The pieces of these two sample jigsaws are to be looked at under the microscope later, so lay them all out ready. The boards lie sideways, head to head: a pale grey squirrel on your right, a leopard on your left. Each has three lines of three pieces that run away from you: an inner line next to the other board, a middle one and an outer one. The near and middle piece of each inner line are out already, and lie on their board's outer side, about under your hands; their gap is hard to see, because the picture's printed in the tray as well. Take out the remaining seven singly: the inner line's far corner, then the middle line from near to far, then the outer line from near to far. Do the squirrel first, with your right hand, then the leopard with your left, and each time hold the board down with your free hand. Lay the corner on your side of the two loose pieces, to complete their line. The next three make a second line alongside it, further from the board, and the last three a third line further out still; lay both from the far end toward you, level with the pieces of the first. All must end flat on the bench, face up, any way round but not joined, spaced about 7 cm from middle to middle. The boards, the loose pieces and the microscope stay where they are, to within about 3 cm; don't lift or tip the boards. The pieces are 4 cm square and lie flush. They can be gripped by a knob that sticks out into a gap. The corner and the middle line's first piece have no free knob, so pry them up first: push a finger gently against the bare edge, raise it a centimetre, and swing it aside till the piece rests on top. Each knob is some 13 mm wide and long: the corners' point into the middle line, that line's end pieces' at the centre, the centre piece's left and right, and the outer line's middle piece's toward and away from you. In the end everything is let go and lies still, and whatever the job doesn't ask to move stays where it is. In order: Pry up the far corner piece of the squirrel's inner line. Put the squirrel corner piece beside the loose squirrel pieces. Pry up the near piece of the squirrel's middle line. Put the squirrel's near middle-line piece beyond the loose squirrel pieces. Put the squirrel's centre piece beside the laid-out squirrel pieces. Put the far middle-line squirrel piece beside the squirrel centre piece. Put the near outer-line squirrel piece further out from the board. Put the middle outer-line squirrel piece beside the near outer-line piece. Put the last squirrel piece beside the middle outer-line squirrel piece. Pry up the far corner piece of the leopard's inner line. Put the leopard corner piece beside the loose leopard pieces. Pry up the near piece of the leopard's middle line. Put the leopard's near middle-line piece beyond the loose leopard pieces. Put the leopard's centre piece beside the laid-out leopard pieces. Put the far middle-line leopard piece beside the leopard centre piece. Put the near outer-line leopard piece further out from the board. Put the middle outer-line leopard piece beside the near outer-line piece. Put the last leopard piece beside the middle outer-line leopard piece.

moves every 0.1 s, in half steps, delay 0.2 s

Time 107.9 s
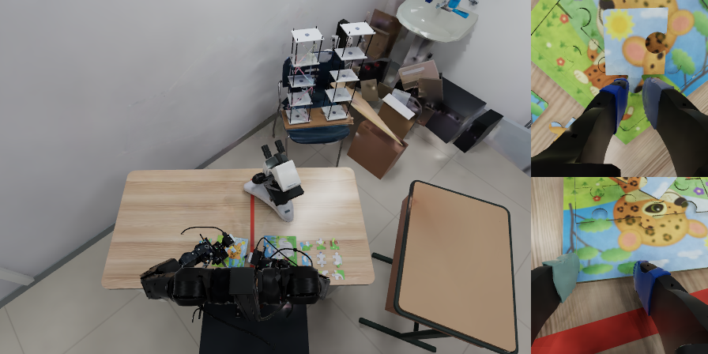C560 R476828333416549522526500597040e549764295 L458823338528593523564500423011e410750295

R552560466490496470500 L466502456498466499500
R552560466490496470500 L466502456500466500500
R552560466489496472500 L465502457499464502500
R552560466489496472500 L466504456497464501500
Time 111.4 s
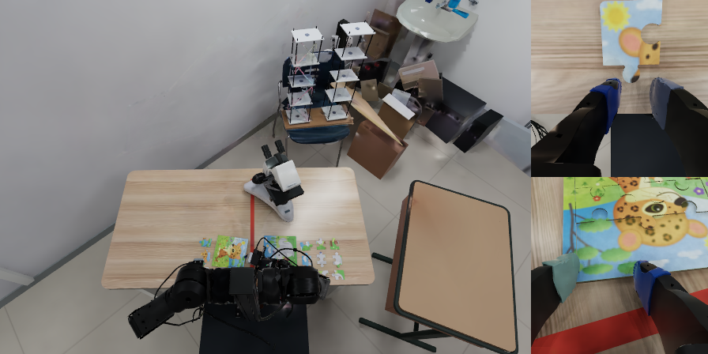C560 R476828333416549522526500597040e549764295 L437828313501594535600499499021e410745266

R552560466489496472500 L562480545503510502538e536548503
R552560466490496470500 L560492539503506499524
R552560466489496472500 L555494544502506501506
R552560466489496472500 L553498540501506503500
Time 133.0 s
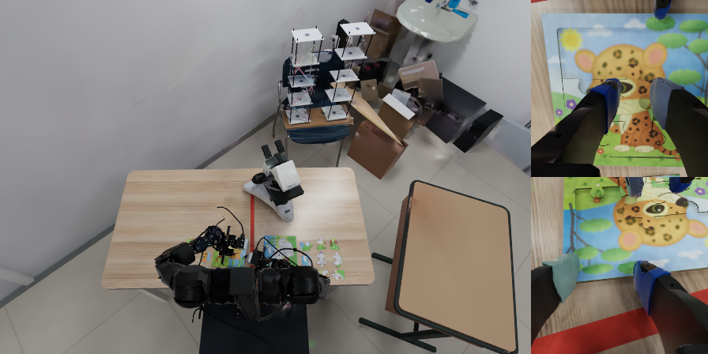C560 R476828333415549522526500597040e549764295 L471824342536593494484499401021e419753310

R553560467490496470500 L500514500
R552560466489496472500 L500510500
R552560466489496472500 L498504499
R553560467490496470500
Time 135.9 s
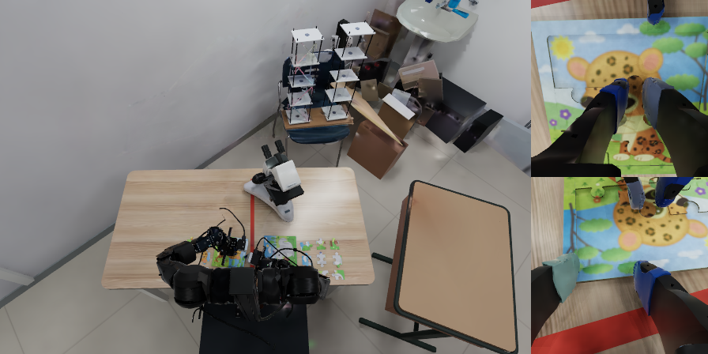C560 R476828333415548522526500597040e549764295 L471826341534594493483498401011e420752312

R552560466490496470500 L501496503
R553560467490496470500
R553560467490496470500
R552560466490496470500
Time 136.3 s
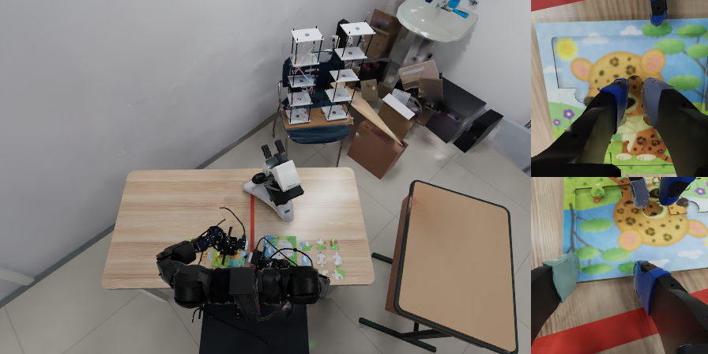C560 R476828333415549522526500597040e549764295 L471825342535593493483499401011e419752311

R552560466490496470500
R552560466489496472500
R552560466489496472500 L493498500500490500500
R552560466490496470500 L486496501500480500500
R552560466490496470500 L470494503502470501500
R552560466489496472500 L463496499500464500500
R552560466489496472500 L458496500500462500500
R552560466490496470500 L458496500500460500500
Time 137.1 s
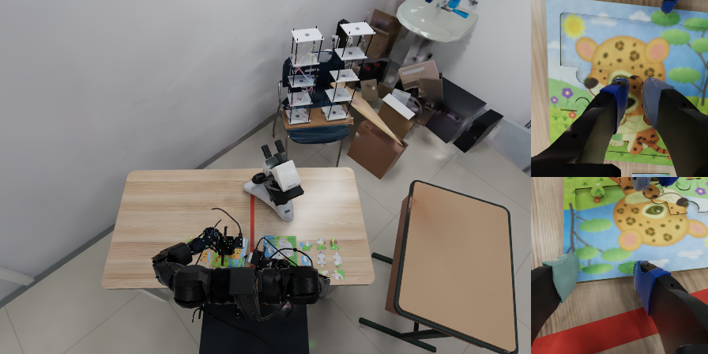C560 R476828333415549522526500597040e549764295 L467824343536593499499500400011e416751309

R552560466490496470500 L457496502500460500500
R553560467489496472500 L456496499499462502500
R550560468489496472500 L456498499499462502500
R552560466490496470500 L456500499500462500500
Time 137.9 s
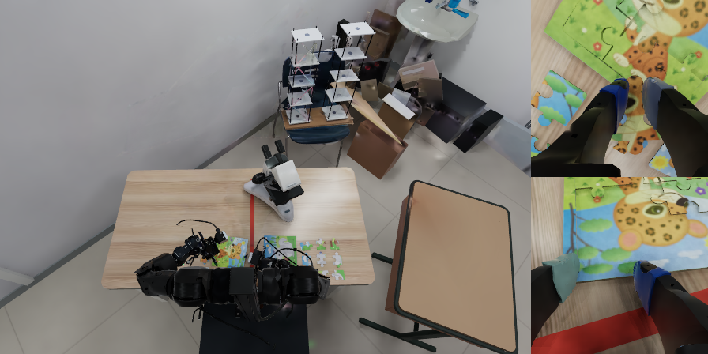C560 R476828333415549522526500597040e549764295 L448823343530593520556499417011e407746297

R553560467490496470500 L456502499500460500500
R552560466489496472500 L453502499499460502500
R552560466490496470500 L456502499499462502500
R552560466490496470500 L455500500500462500500
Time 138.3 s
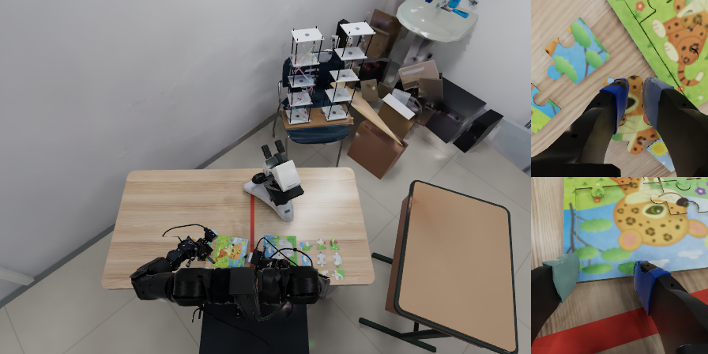C560 R476828333415549522526500597040e549764295 L440823344523593527577499436011e405743293

R552560466490496470500 L455504500500460500500
R552560466491496473500 L452508501499460502500
R553560467491496473500 L452514498499460502500
R552560466490496470500 L449516499499460502500
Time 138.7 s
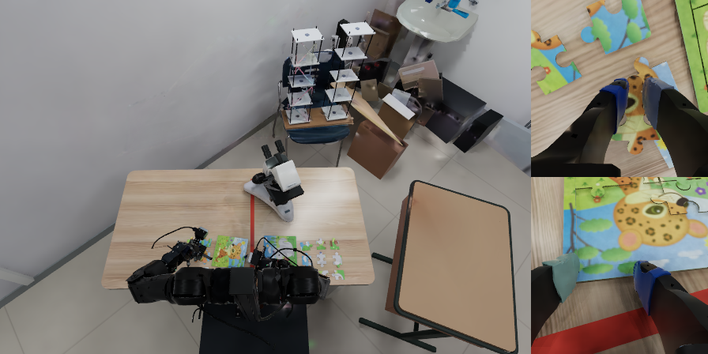C560 R476828333415549522526500597040e549764295 L433823345517593532590499457011e404742291

R550560468490496470500 L469512497499478502500
R552560466490496470500 L475510499500480500500
R552560466490496470500 L473512498500474500500
R552560466490496470500 L471514498499474502500
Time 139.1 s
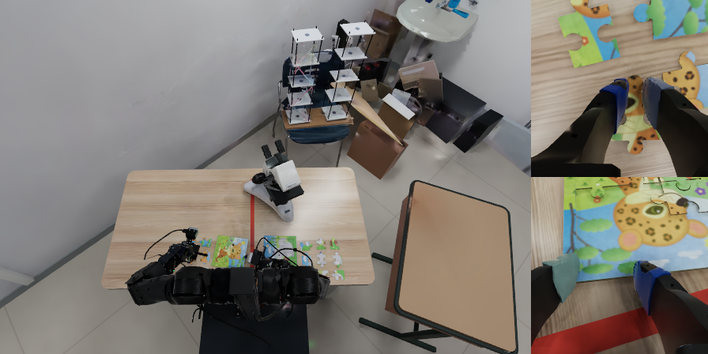C560 R476828333415548522526500597040e549764295 L425825345509593535598499478011e404743290

R552560466490496470500 L480514497500480500500
R552560469490496470500 L487514499500482500500
R550560468490496470500 L488514497497484501500
R552560466490496470500 L492510498498490499500
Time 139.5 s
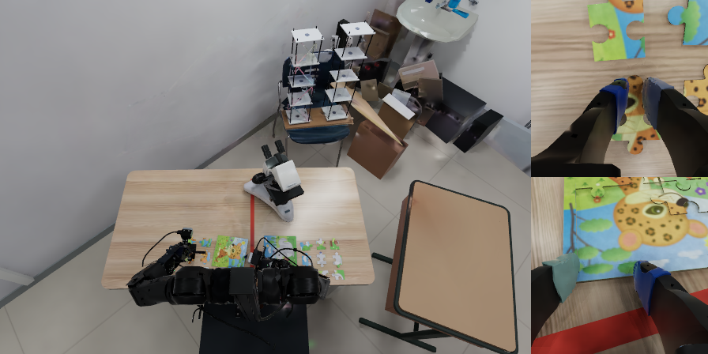C560 R476828333415548522526500597040e549764295 L420827345503593536600499493011e405744289

R552560466490496470500 L495512497e509514494
R552560466490496470500 L498516496e511516493
R552560466489496472500 L501516494
R553560467489496472500 L500510496
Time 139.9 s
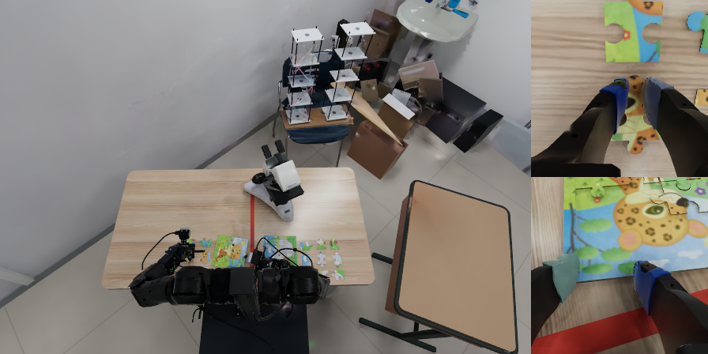C560 R476828333415549522526500597040e549764295 L419829346501593536600499500011e406746288

R552560466490496470500 L499504497499500502510
R552560466490496470500 L501502498500500500510
R552560466489496472500 L501502498500500500507
R552560466490496470500
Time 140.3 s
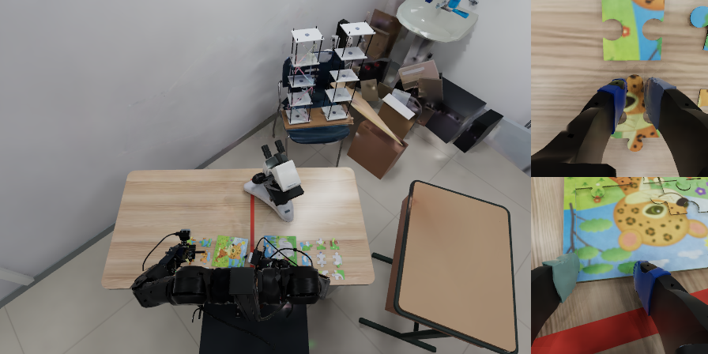C560 R476828333415549522526500597040e549764295 L419830345501593536600499500016e407747288

R550560468490496470500
R552560466489496472500
R552560466489496472500
R553560467490496470500
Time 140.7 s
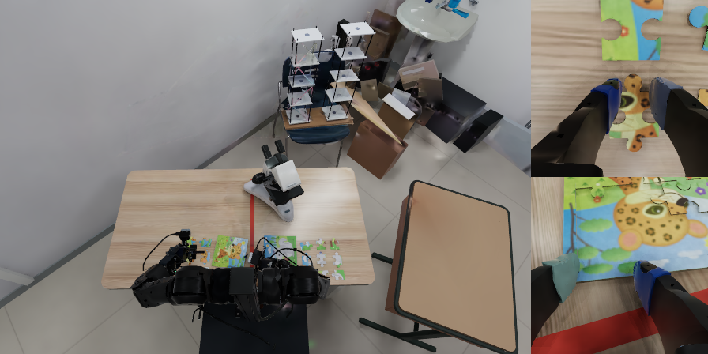C560 R476828333415549522526500597040e549764295 L419830345501593536600499500020e407747288

R552560469490496470500
R552560466489496472500
R552560466489496472500 L500492500
R553560467490496470500 L500484500
R552560466490496470500 L518472502
R552560466489496472500 L531460503500502500500
R552560466489496472500 L559466503
R552560466490496470500 L569474503500504500500
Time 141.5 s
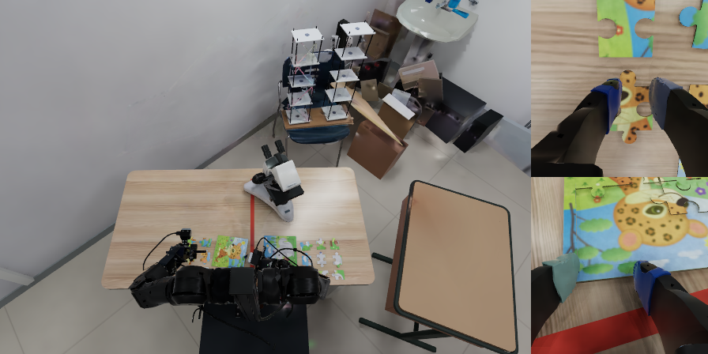C560 R476828333415549522526500597040e549764295 L421827345501593536600500499020e406746288

R552560466490496470500 L557482502
R552560466489496472500 L565490505502506497500
R552560469489496472500 L567496506501506498500
R552560469492496471500 L568498504
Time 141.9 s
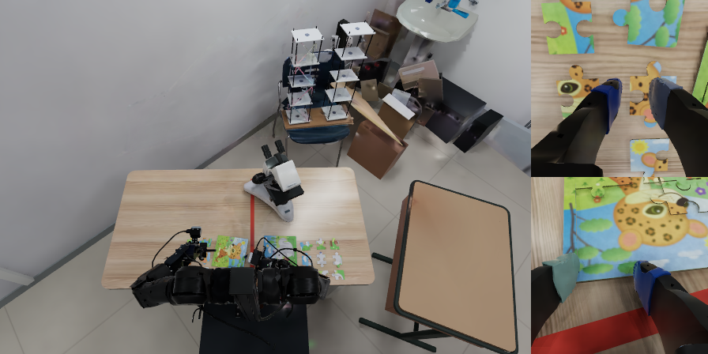C560 R476828333415549522526500597040e549764295 L433822345500593535600501497020e408748289

R552560466492496471500 L565496505501504498500e534538502
R552560466490496470500 L568498504502504501500e539542501
R552560466489496472500 L567498502
R550560468492496471500 L559504499498504499500
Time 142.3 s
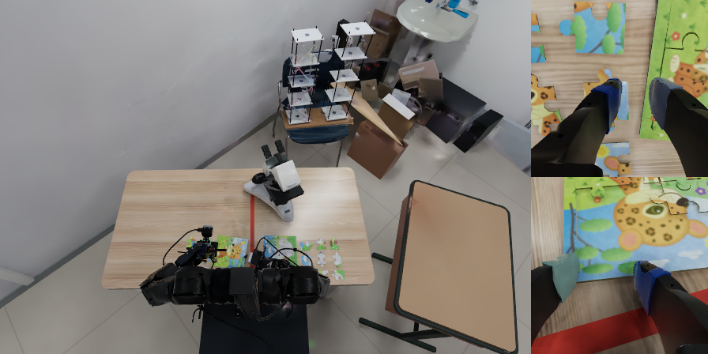C560 R476828333415549522526501597040e549764295 L445822346502593536600501494020e412753290

R552560466490496470500 L554504508
R552560466490496470500 L551506505501504498500e542532497
R552560466490496470500 L534504502e539528486
R553560467490496470500 L525508497
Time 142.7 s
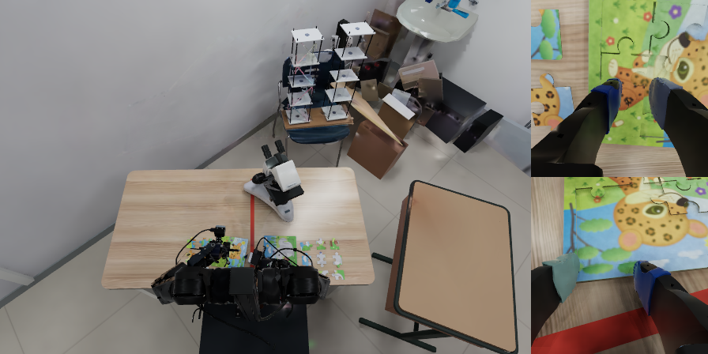C560 R476828333415549522526501597040e549764295 L457822346503593536600500491020e419759292

R552560466492496471500 L520512498498502499500
R552560466492496471500 L519510500
R552560466489496472500 L516508501e530516486
R552560466489496472500 L514506504e533518481
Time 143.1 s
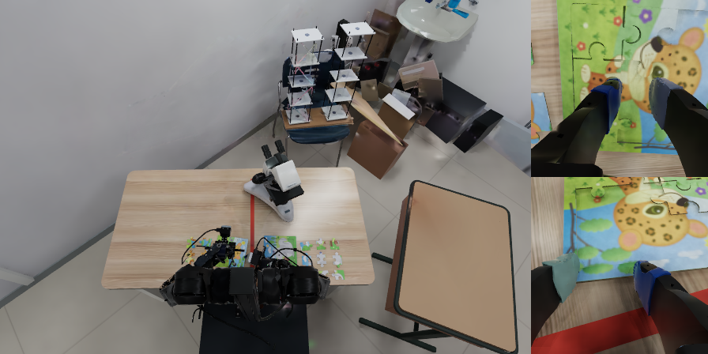C560 R476828333415549522525500597040e549764295 L462824346504594535600499491020e425763291

R552560466490496470500 L508512495
R552560466490496470500 L500516496
R550560468490496470500 L498516499
R552560466490496470500 L500510500e517508487
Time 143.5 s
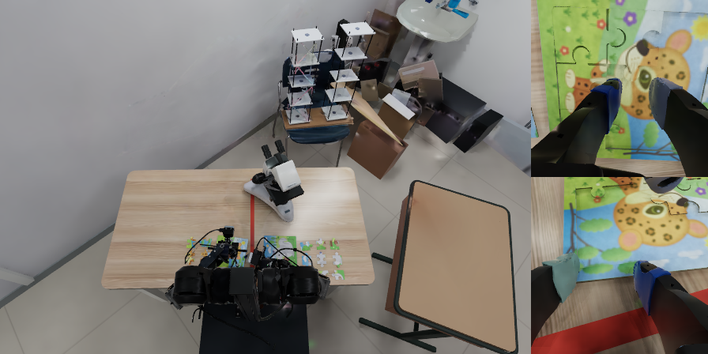C560 R476828333415549522525500597040e549764295 L465826347505593536599499490020e429765288

R552560466490496470500 Le515506488
R550560468492496471500 L502502497
R550560468491496473500
R552560466489496472500
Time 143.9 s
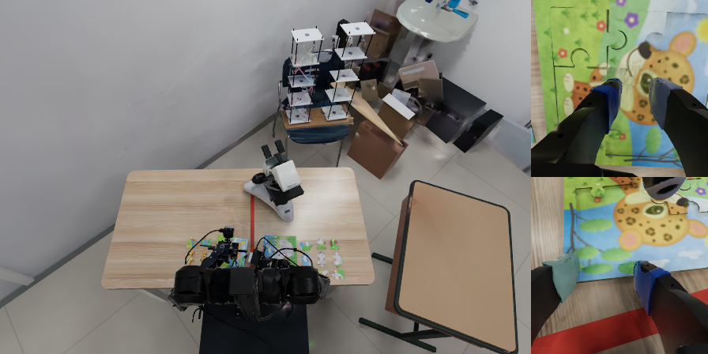C560 R476828333415549522525500597040e549764295 L465827347505593536599499490020e432766287

R552560466490496470500
R552560466490496470500
R550560468490496470500
R552560466490496470500 L499510502499506502500
R552560466490496470500 L501518503499510502500
R552560466490496470500 L500516504
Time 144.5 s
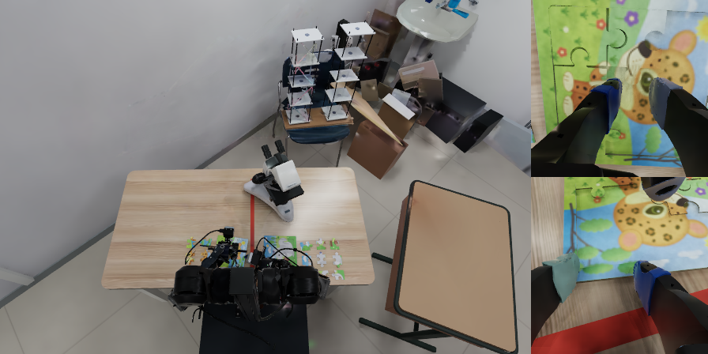C560 R476828333415548522526500597040e549764295 L465828346505593535599499489020e432766287

R552560466490496470500 L503508507
R550560468490496470500 L502504504e518506490
R550560468490496470500 L501506498e517506487
R553560467490496470500 L500504496499498497487
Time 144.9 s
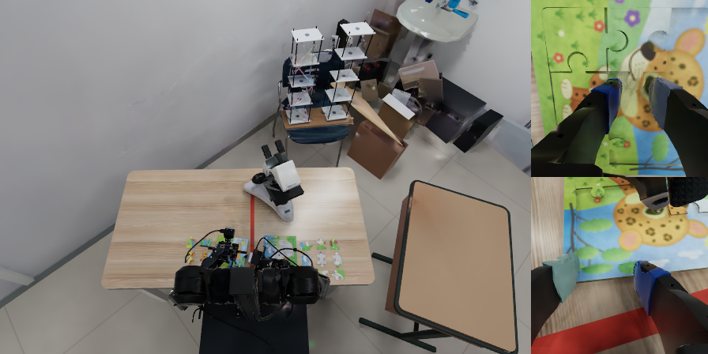C560 R476828333415548522525500597040e549764295 L464830347505593535599500485020e432766288

R552560466490496470500 L500502496498500499487
R550560468490496470500 L498504496499498502493
R552560469490496470500 L498504496
R552560466490496470500 L497496501
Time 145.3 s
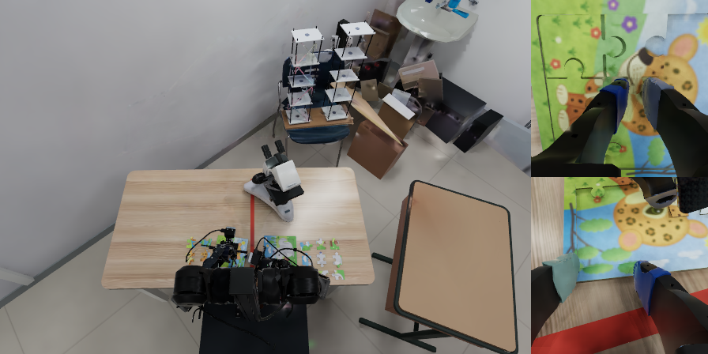C560 R476828333415548522525500597040e549764295 L465830348506593536599499485011e434767286

R552560466490498470500 L496488502
R552560466490496470500 L501474503500500500505e508502491
R550560468489496472500 L500460507e507502488
R550560468489496472500 L506472506
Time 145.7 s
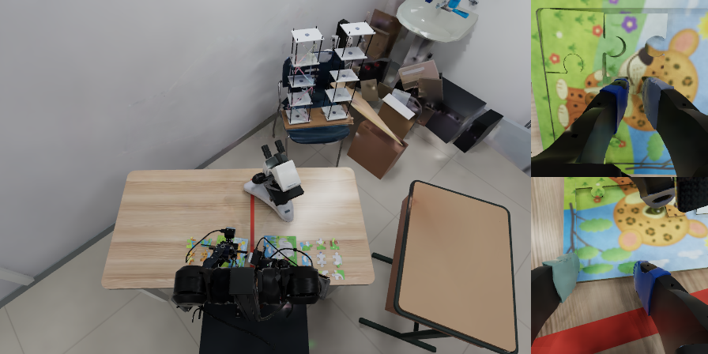C560 R476828333416549522526500597040e549764295 L465829347505594534599500486011e434767286

R552560466490496470500 L507486507
R552560466490496470500 L505494503
R550560468492496471500 L504496505
R552560469492496471500 L504496505
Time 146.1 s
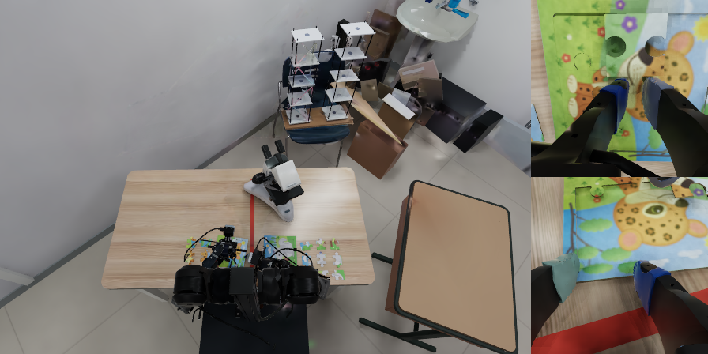C560 R476828333415549522526500597040e549764295 L465825347505594535599500486011e435767285

R552560466489496472500 L504496505
R552560466489496472500 L502496504
R550560468490496470500 L502496504
R550560468490496470500
R552560466492496471500
R550560468492496471500
R552560466489496472500 L484494488
R552560466489496472500 L465490476500496500500
R550560468490496470500 L444492461497494501500
R552560466490496470500 L440494456498494499500
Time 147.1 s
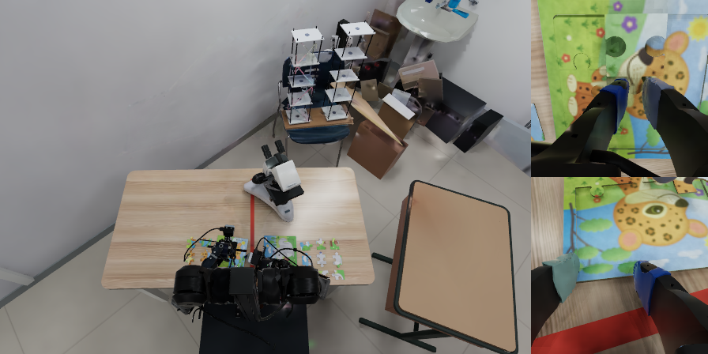C560 R476828333415549522526500597040e549764295 L463824346506593536599499486011e434767283

R552560466490496470500 L440494456500494500500e471476447
R550560468490496470500 L441498454e476474448
R552560466489496472500 L441500454500496500500
R552560466489496472500 L438500452499494502500
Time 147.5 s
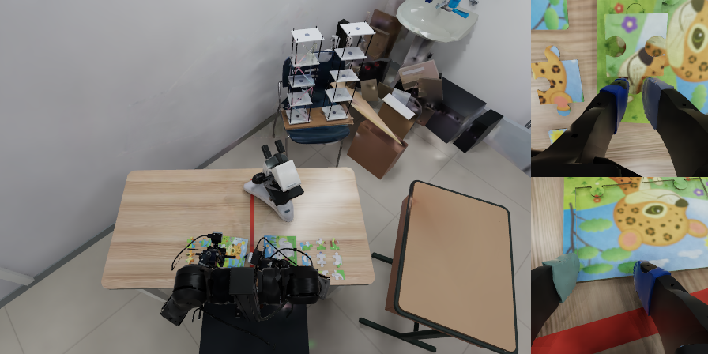C560 R476828333415549522526500597040e549764295 L452823338505593536599499490011e427762274

R550560468490496470500 L459500468
R550560468490496470500 L459502468497496501500
R552560466492496471500 L450500462
R552560466490496470500 L434502450499496502500
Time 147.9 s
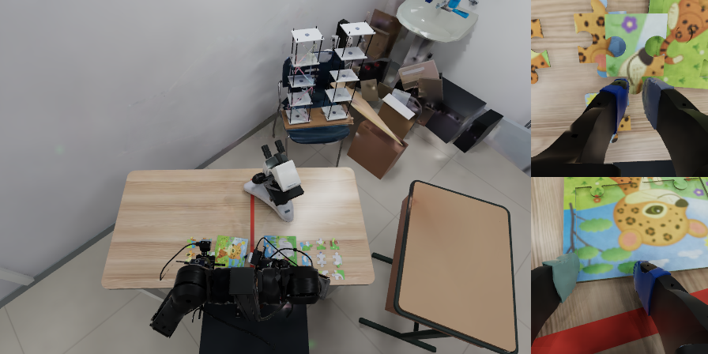C560 R476828333415549522526500597040e549764295 L442823331503593536600499493011e422756266

R552560466489496472500 L455502465
R550560468491496473500 L457508467497496501500
R552560466490496470500 L454510464498496499500
R552560466490496470500 L444514458496494502500
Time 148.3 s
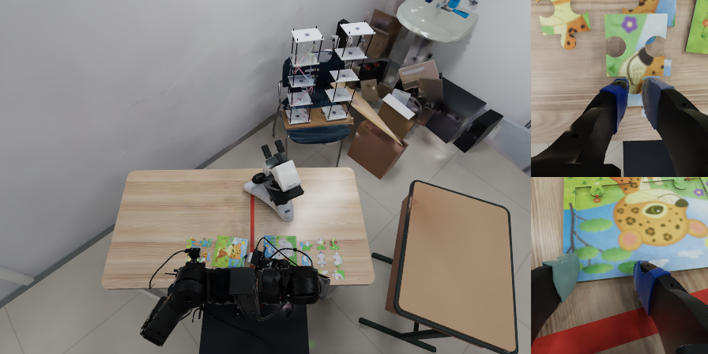C560 R476828333415548522526500597040e549764295 L432823324503593537600499495011e419750260

R550560468490496470500 L459512468
R550560468490496470500 L470514477
R552560466490496470500 L477516481497496501500
R552560466490496470500 L478516482
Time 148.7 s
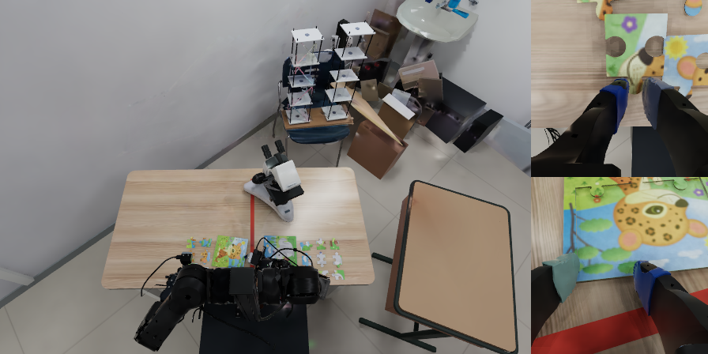C560 R476828333415548522526500597040e549764295 L424825318502593536600499498011e417746257

R550560468490496470500 L483514485
R550560468490496470500 L487512487
R552560466490496470500 L488510488
R550560468490496470500 L491512492
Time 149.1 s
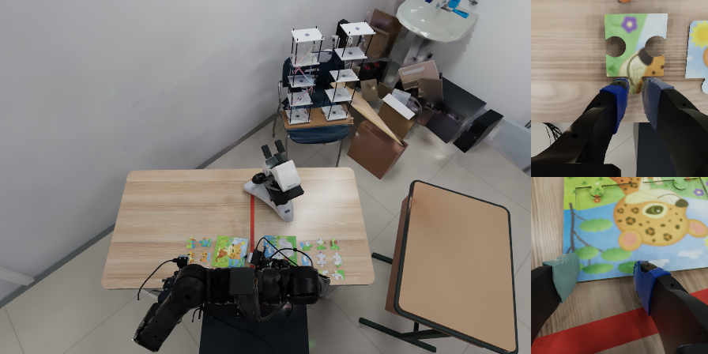C560 R476828333415549522526500597040e549764295 L421827316501593536600499499011e417746257

R552560469490496470500 L494516494
R550560468489496472500 L497512498
R552560466490496470500 L502508501
R550560468490496470500 L502504501501498498514
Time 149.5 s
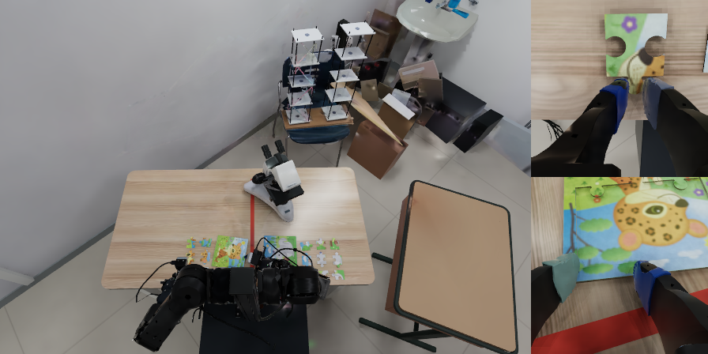C560 R476828333415549522526500597040e549764295 L419830315500594535600500499011e417746257

R550560468492496471500 L501502498501498498511
R553560467492496471500 L500500500500500500506
R552560466490496470500
R552560466489496472500
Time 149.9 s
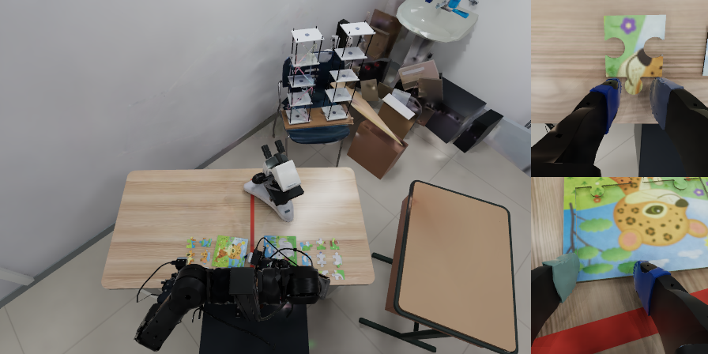C560 R476828333415549522526501597040e549764295 L419830315501593536600499500021e418746257

R552560466490496470500
R550560468492496471500
R552560469492496471500
R553560467490496470500
R552560466490496470500
R550560468490496470500 L501494498
R550560468490496470500 L501486498
R553560467490496470500 L508480502500510500500
R552560466490496470500 L509476508502520501500
R550560468490496470500 L519478512500530500500
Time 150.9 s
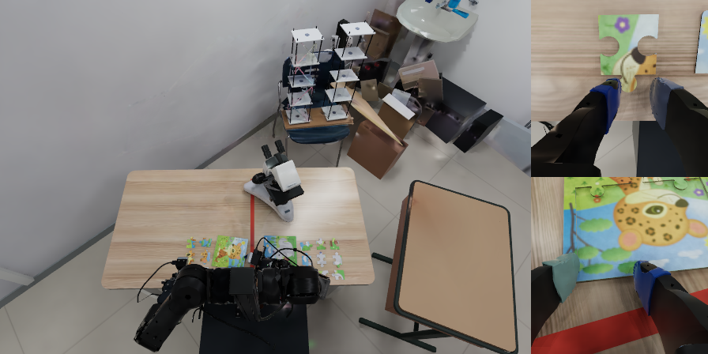C560 R476828333415549522526500597040e549764295 L420828315502593536600499498021e417745257

R550560468490496470500 L528480512499538502500
R552560466491496473500 L533482515500540500500
R553560467490496470500 L536482518501540498500
R552560469490496470500 L535484519502540501500
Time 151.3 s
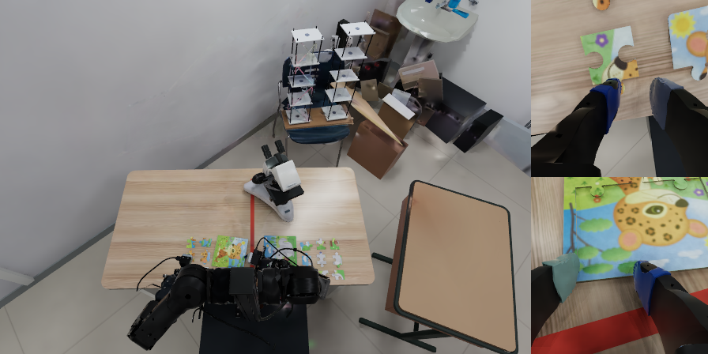C560 R476828333415549522526500597040e549764295 L424825317509594534597499478021e413743259

R552560469490496470500 L535486519502540501500
R552560466490496470500 L535492519500542500500
R552560466490496470500 L532496520500542500500
R550560468490496470500 L533498518500540500500
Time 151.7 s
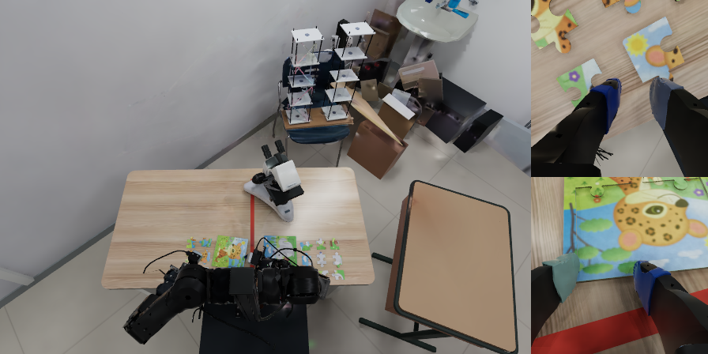C560 R476828333415549522526500597040e549764295 L431822320518593531587499451021e410742263

R552560469490496470500 L532500517502538501500
R552560469490496470500 L532500517502538501500
R550560468490496470500 L531500519500540500500
R550560468490496470500 L531500519500540500500
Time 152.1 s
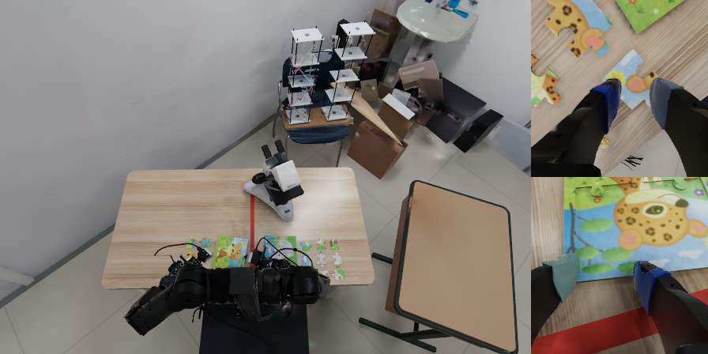C560 R476828333415549522526500597040e549764295 L439822324528593524567499426021e408745270

R550560468490496470500 L530500521501540503500
R552560466490496470500 L531500519501540503500
R552560466490496470500 L535498519502538501500
R552560469490496470500 L533502518500538500500e498508548
